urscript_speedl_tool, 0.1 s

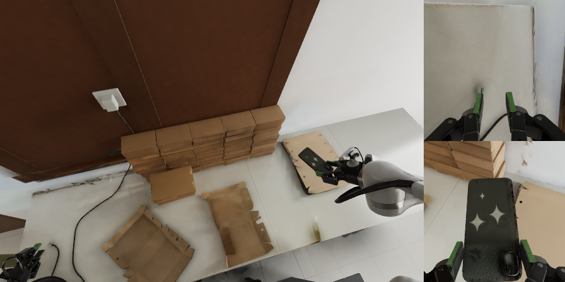R 505 835 362, -45 72 53, 78 2 63, 75. L -769 1000 42, -18 63 75, -4 -77 64, 30. Camera 1060, 0 86 52, 100 0 0

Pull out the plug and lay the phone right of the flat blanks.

speedl(in_tool([-0.077, 0.083, -0.009, -0.08, 0.00, 0.12]), a=5) # right
rq_move(150) # right
speedl(in_tool([-0.025, 0.000, -0.006, 0.13, -0.14, 0.25]), a=5) # left
rq_move(166) # left
